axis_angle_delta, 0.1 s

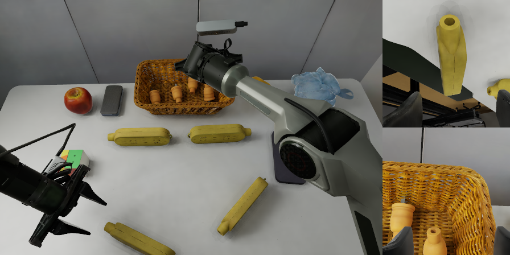R 551 -49 184, 73 -14 -67, -2 -98 18, 48. L 166 212 114, -20 -62 -76, 90 -42 10, 56. Camera 9 3 687, 55 0 -83, 0 -100 0

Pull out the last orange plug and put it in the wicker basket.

right position: -0.5 0.2 1.5; rotation: -0.58 -0.56 0.60 0.2; gripper: 4.8
left position: 0.5 0.4 0.3; rotation: 0.65 -0.69 0.33 1.6; gripper: 5.6
